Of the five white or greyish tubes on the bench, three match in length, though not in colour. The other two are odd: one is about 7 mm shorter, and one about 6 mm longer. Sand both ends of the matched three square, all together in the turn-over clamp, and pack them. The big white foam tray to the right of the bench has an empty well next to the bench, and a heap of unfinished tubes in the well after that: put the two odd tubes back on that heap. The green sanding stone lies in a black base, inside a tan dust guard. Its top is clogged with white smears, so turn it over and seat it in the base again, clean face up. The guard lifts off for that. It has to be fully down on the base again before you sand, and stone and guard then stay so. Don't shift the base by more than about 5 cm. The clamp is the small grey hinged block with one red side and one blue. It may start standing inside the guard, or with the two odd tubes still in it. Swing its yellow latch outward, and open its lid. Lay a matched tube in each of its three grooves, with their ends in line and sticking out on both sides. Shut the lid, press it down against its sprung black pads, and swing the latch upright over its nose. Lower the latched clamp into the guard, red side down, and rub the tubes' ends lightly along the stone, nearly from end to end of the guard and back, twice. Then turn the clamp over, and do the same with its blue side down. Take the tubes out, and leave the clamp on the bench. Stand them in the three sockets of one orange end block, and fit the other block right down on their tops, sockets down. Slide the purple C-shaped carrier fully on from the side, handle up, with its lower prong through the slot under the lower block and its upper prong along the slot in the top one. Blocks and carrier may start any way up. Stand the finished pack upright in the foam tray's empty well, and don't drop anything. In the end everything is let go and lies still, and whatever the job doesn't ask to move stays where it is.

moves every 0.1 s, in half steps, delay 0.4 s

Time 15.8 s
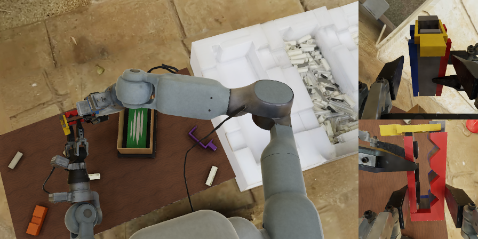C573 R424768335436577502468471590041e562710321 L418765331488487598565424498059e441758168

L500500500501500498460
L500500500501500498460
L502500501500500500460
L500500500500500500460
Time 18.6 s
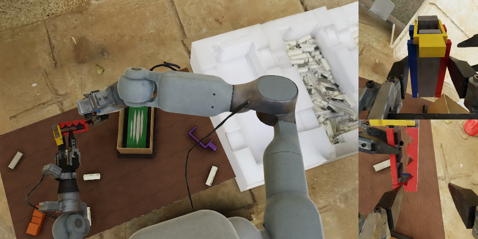C573 R424765335435576502468470590056e563705322 L409772322489495599580441506044e433751161

R510506501 L483504487485504535490e479478485
R509504498 L485502487485504535490e483480489
R509502498e503470505 L483504487485504535490
R509502498e502464507 L485504487487504538490
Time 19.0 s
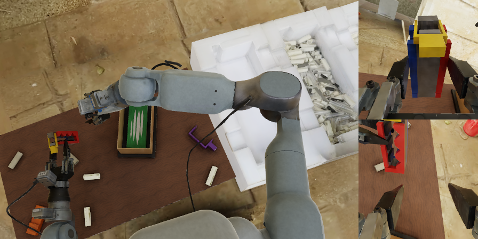C573 R425764335435576502468470590056e565700323 L404775316491504599594466510044e426744156

R510504503 L484504489487504538490
R511506499 L487506488485504535490
R509506497 L484502489485506535490
R509504498e501468504 L487504488485506535490
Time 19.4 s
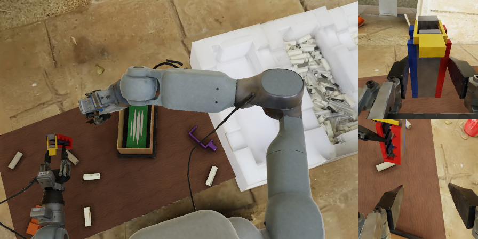C573 R426762335434576502468470590056e565697324 L401777313492514599600497508044e421739153

R508502500e498460506 L483504489485506535490
R511502505 L484506489485508535490
R510506501 L481504492485512535490
R509506498 L483506493484514533490
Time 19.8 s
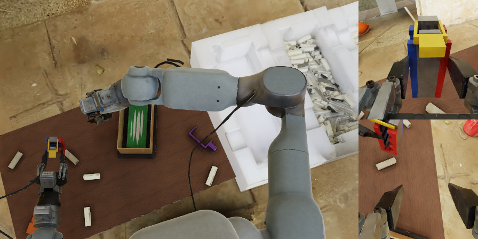C573 R427762334434575501468471590056e566694324 L399779311491523597597524503044e414733152

R509504498e497470503 L483506493484514533490e467468505
R509504498e497462503 L483508493484514533490e469470505
R510504503 L481508492482514532490
R509506498 L481506492482516532490
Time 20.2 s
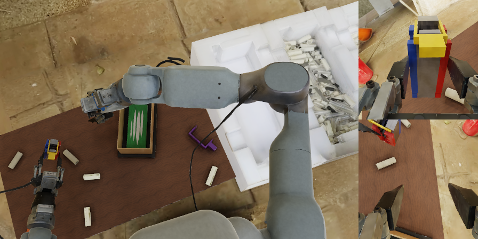C573 R428761335435576502468470590056e566688325 L396781309493532594588546491044e407726152

R509506498 L483506493484516533490
R508506500e496472501 L483508493484516533490
R508506500e494466500 L485508493484516533490
R508504502 L483506495484516533490
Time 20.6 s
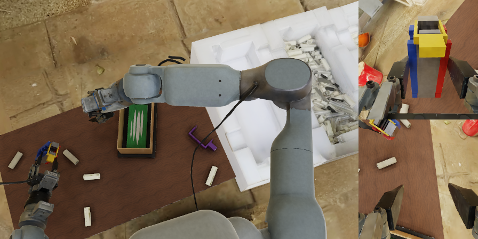C573 R429760335435576502468470590056e566683325 L393783307495543590573563474044e400718154

R505506497 L484506497483518530490
R506506495 L484504499483520530490
R507506498e496476501 L484500504485522529490e468460530
R509506498e494470500 L486500504485524529490e470460531
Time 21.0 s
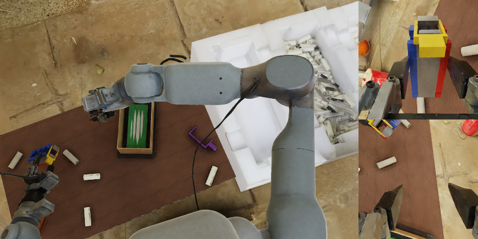C573 R430759335435576502468470590056e567680325 L390786305494552585553574458044e392709159

R508506502 L484500506486524527490
R505506497 L483498507486526527490
R505506497 L483500507484526526490
R505506497e494480498 L483500507484526526490
